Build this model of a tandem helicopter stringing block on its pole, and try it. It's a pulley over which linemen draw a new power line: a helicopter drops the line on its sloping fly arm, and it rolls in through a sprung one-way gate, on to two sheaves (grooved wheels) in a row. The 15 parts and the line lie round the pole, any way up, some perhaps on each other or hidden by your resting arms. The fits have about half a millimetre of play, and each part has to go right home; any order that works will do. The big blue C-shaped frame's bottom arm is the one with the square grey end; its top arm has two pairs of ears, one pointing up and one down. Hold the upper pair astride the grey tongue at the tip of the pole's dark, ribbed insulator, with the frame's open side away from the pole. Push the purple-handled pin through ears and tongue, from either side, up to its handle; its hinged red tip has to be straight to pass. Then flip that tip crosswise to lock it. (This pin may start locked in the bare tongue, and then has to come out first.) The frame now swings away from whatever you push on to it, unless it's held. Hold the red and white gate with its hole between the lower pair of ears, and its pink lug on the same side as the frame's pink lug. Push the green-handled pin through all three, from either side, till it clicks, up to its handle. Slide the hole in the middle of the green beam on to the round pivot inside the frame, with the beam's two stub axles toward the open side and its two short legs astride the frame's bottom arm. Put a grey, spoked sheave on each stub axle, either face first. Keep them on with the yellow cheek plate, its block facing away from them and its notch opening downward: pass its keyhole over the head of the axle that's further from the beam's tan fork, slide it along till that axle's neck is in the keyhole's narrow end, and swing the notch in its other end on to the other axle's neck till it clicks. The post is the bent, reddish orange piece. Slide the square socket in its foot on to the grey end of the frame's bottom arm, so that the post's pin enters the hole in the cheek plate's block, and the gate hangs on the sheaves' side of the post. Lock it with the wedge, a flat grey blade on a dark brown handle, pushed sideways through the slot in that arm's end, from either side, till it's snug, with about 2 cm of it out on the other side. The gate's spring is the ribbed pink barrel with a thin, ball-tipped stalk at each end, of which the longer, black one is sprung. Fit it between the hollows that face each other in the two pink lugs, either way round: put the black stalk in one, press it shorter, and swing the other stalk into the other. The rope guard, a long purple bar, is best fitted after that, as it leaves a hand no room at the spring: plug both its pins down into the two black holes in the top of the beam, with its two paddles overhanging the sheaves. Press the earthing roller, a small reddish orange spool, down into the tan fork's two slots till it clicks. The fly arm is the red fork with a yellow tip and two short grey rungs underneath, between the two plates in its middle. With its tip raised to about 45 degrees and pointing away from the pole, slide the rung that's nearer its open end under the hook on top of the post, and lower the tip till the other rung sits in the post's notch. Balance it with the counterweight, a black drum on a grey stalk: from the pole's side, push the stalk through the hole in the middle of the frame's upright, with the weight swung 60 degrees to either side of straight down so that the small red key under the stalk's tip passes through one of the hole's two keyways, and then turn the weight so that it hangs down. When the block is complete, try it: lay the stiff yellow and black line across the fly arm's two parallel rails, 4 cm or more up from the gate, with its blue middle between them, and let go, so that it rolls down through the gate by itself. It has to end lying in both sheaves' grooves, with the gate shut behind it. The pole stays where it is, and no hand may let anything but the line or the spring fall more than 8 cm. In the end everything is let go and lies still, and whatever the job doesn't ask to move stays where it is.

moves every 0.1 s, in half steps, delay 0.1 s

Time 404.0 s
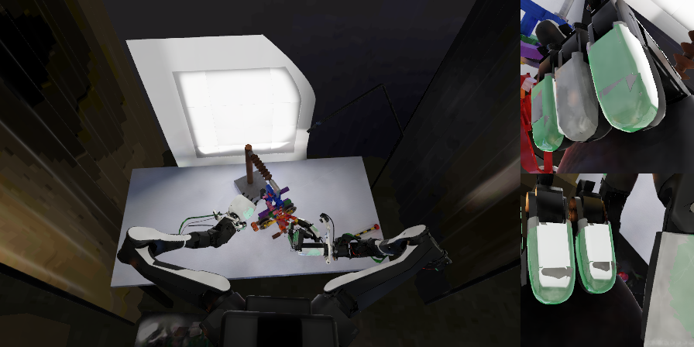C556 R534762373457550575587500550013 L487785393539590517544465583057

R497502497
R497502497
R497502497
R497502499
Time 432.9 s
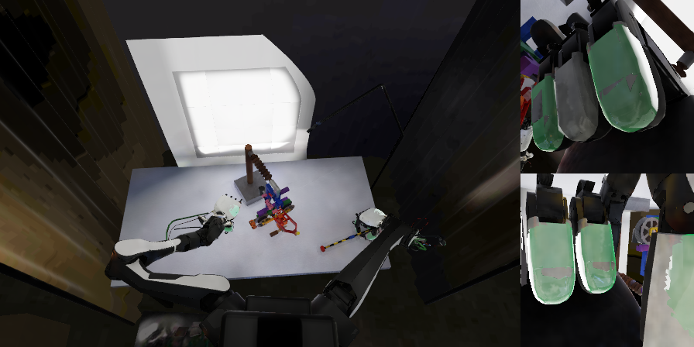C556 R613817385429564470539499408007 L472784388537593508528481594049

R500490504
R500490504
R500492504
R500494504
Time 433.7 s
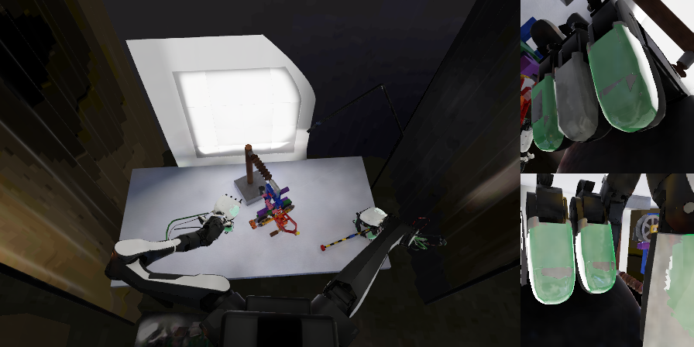C556 R613816386429564470539500408007 L472784388537593508528481594049

R498476505503500501497
R493452509503500503497
R478428542521496504497
R467416570538494502497
R455406580544496506497
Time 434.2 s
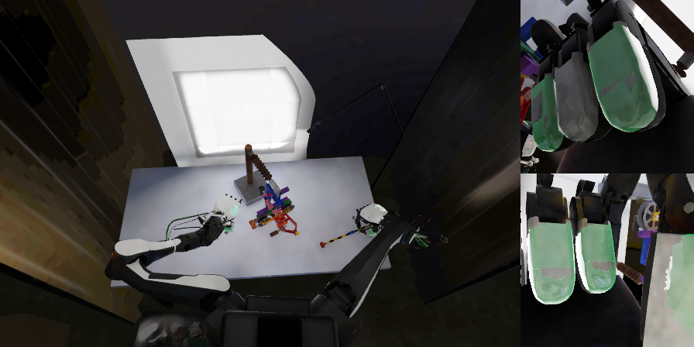C556 R610808389429565474540507409007 L472784388537593508528481594049

R446402577543496510497
R441398566543496514497
R439394561544498516497
R431394547543500519497
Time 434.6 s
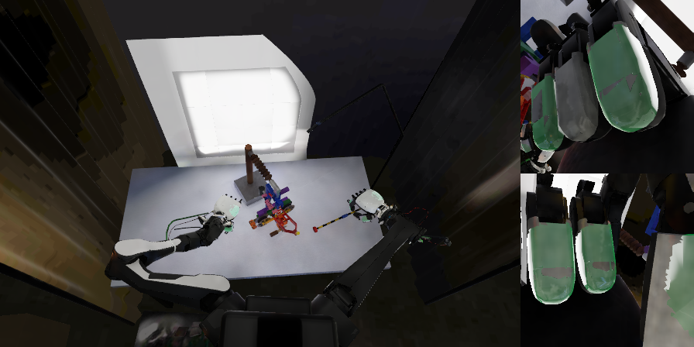C556 R601792402426567490542534416007 L472784388537593508528481594049

R422394535541500524497
R407404515534500529497
R399414501531500532497
R401442487520496531497
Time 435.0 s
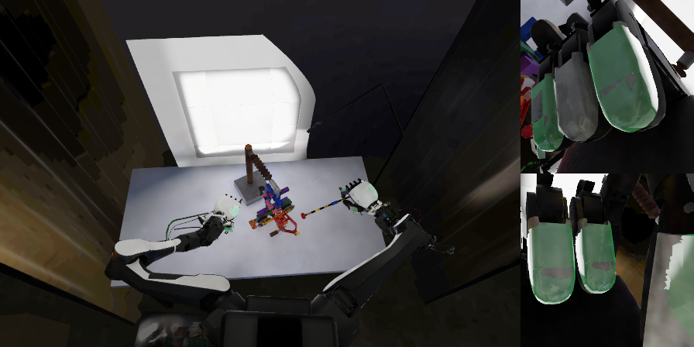C556 R586776407418557505535558427007 L472784388537593508528481594049

R411464479511494526497
R419478478509496520497
R441486484506496515497
R441494479503494512497
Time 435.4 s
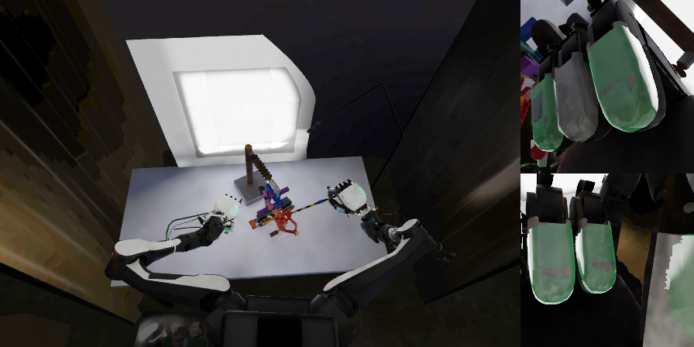C556 R571770404411544507528568433007 L472784388537593508528481594049

R435502473502496510497
R421504468500494511497
R440504475498494510497
R442506475500494506497
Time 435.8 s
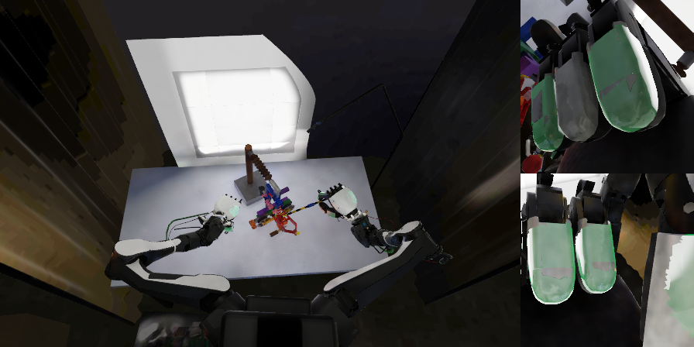C556 R560770399409540506527571435007 L472784388537593508528481594049

R436510473503494503497
R427512466502492506497
R439512469500494504497
R448510474501494502497
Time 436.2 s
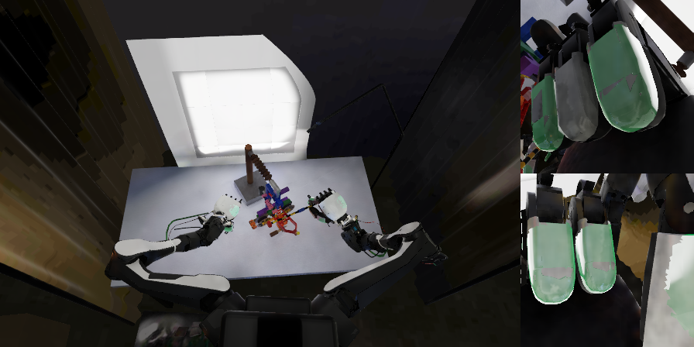C556 R550772395408540504529573437007 L472784388537593508528481594049

R456508477
R459506480503496501497
R464506481503496501497
R467506484502496499497
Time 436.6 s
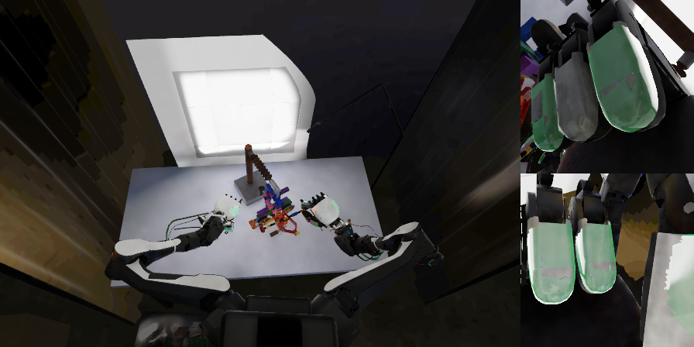C556 R544773392409541504530574439007 L472784388537593508528481594049

R472504486
R476502489
R478502490503496501497
R480504489
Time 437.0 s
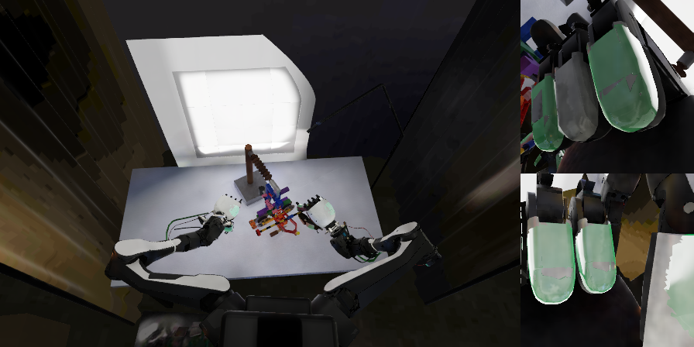C556 R540774390409542504532574441007 L472784388537593508528481594049

R480504489
R484500492500498500497
R489500494
R492498497
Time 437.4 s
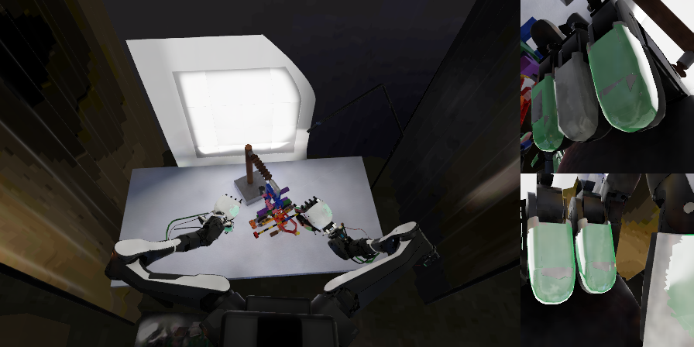C556 R538775388410543503533574441007 L472784388537593508528481594049

R495498498
R495498498
R495500498
R496500500
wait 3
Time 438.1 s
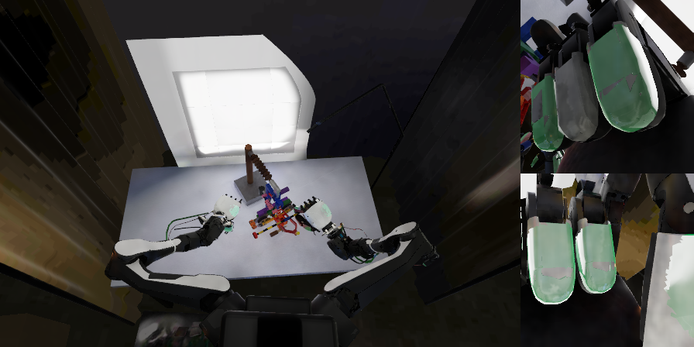C556 R537775388410543503533574442007 L472784388537593508528481594049

hold
R502508499
R504516498502500499497
R502514499
R503516501
R503516501
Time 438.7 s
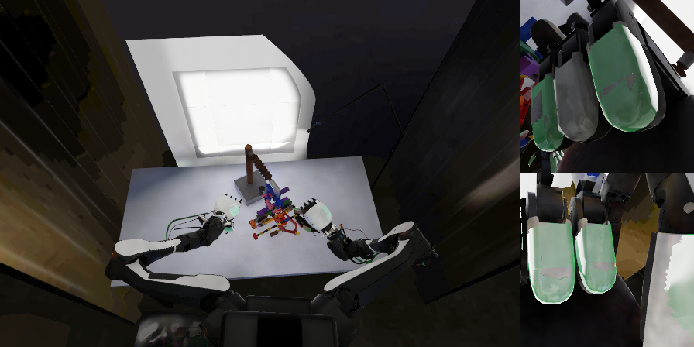C556 R537776388410543503533574442007 L472784388537593508528481594049

R503514501
R502514499502500499497
R503516501
R503516501
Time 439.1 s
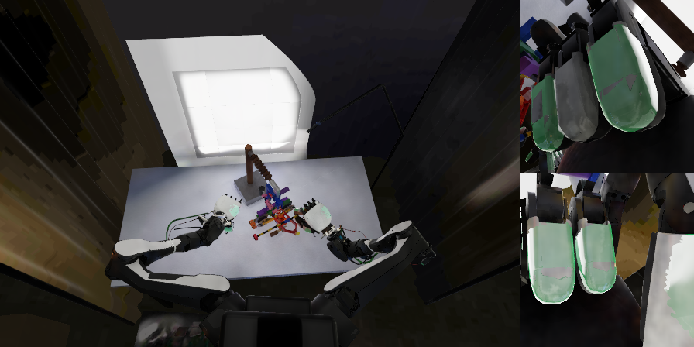C556 R538779388410543503534575443007 L472784388537593508528481594049

R502510499
R499504498
R500500500500502500527
R503500501500502500527
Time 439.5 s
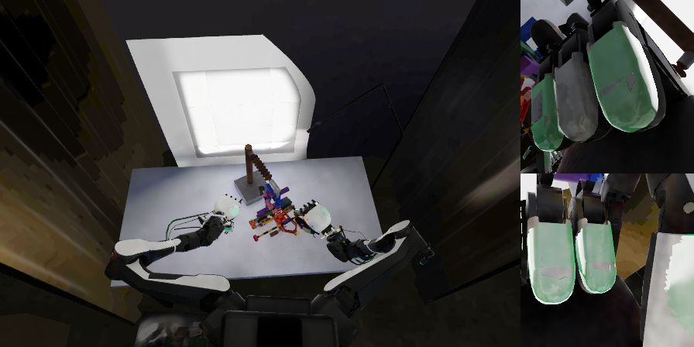C556 R538780388410543503534575443007 L472784388537593508528481594049

R503500501500500500520
R502504499499500498513
R502504499499500498508
R500502500499500498506
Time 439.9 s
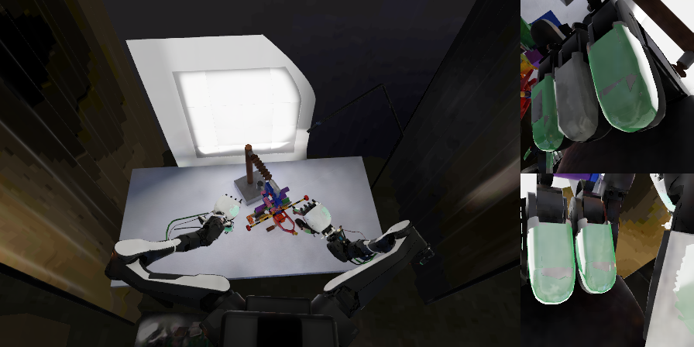C556 R538780388409542503533575443023 L472784388537593508528481594049

R500502500499500498505
R500502500499500498505
hold
hold
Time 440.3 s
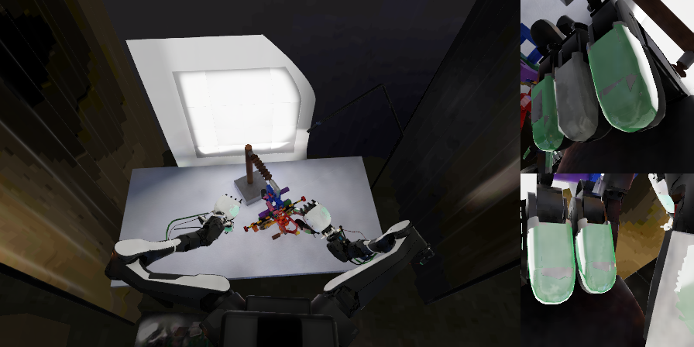C556 R538780388410543503534575443024 L472784388537593508528481594049

hold
hold
hold
hold
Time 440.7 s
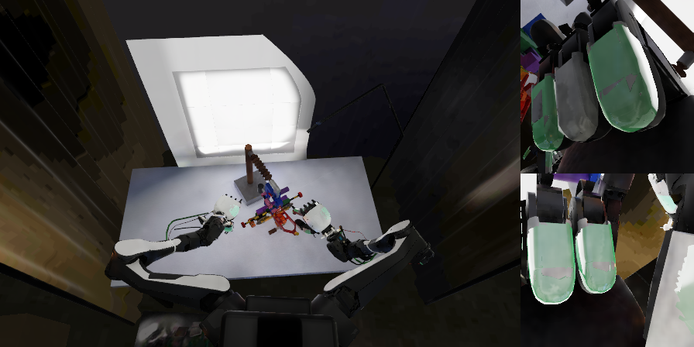C556 R538780388410543503534575443024 L472784388537593508528481594049

hold
hold
hold
hold
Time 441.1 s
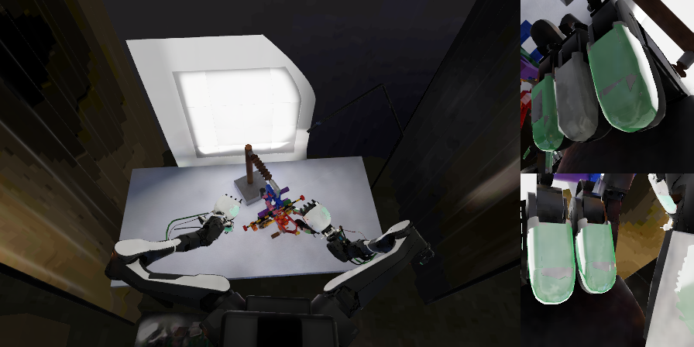C556 R538780388410543503534575443024 L472784388537593508528481594049

hold
hold
hold
hold
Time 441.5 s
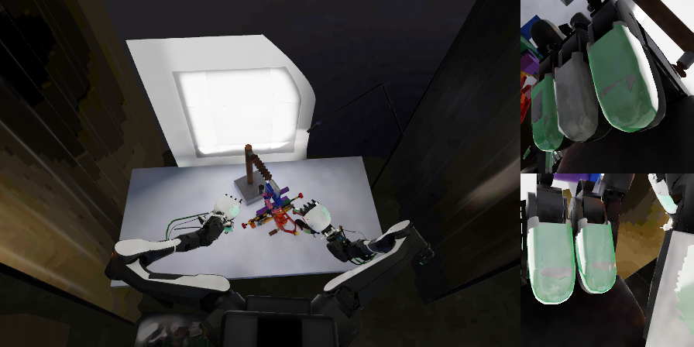C556 R538780388410543503534575443024 L472784388537593508528481594049

hold
hold
hold
hold
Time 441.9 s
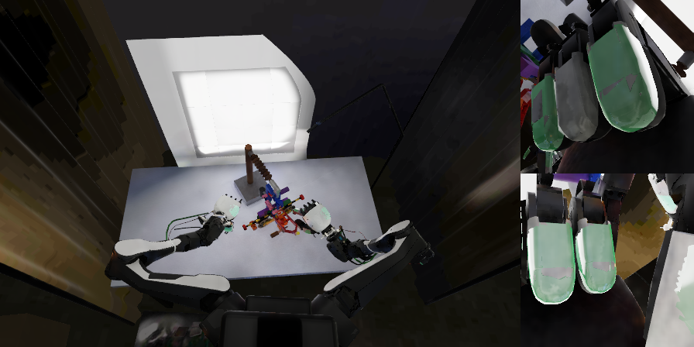C556 R538780388410543503534575443024 L472784388537593508528481594049

hold
hold
hold
hold
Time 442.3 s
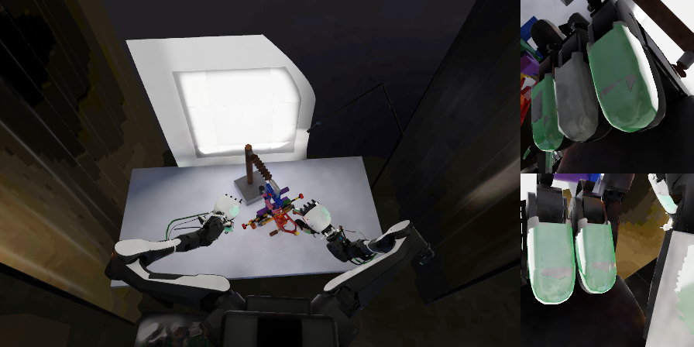C556 R538780388410543503534575443024 L472784388537593508528481594049

hold
hold
hold
hold
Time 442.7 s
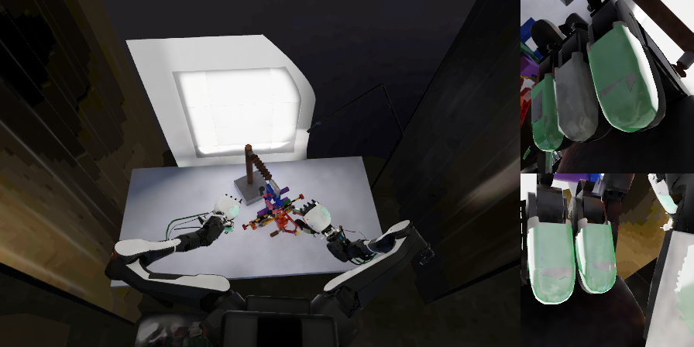C556 R538780388410543503534575443024 L472784388537593508528481594049

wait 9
R528486499
R554474499
R577466502
R562476504502504495500
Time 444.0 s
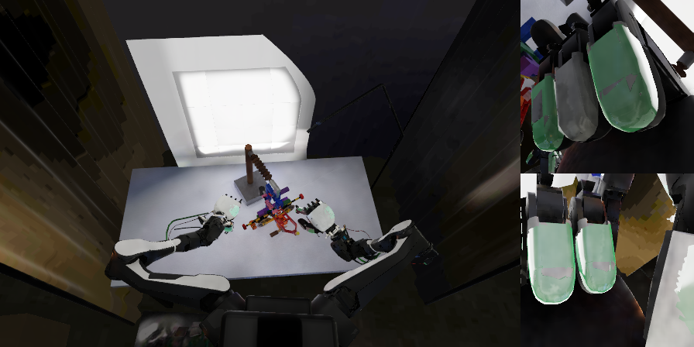C556 R542777387409541502532575442024 L472784388537593508528481594049

R564476503504504494500
R567472500
R570472501
R560476507498502490500
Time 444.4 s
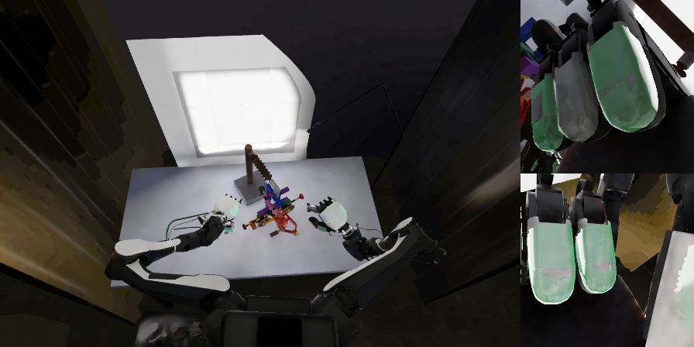C556 R553772387409540502532575442024 L472784388537593508528481594049

R537486506499502492500
R519492505502502495500
R507498501
hold
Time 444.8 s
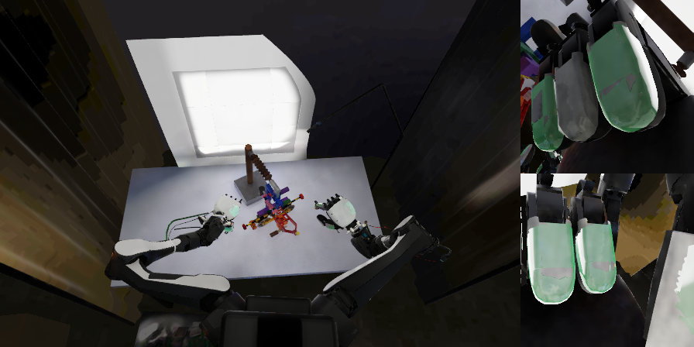C556 R559770388410544503534573441024 L472784388537593508528481594049

hold
R512494502499500498500
R512494502
R510494502
R505498502
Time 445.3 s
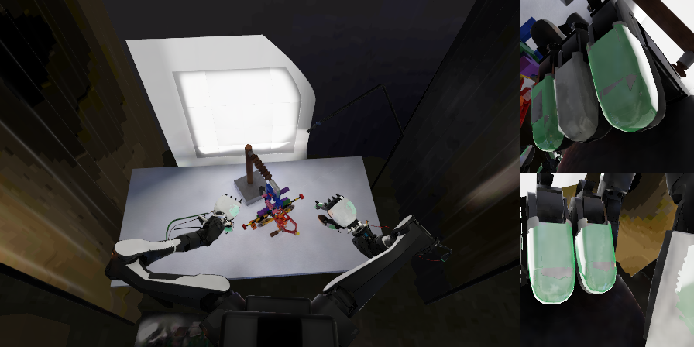C556 R560769388410544503534573441024 L472784388537593508528481594049

hold
hold
hold
hold
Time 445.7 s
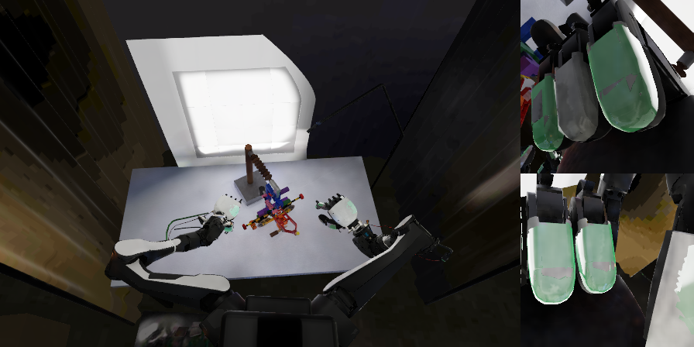C556 R560769388411545503535573441024 L472784388537593508528481594049

hold
hold
hold
hold
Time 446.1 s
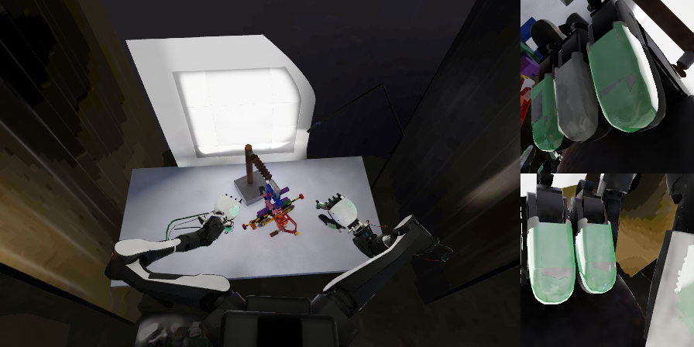C556 R560769388411545503535573441024 L472784388537593508528481594049

hold
hold
hold
hold
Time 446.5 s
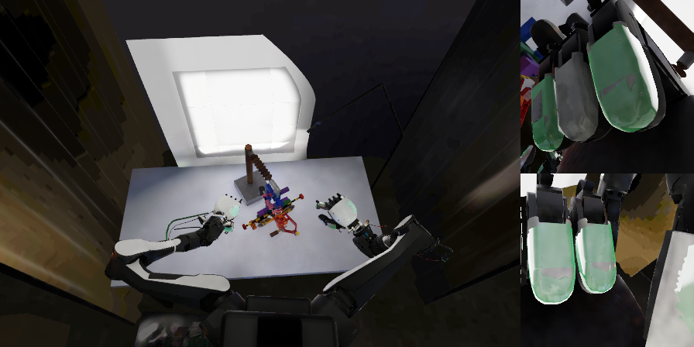C556 R560769388411545503535573441025 L472784388537593508528481594049

done
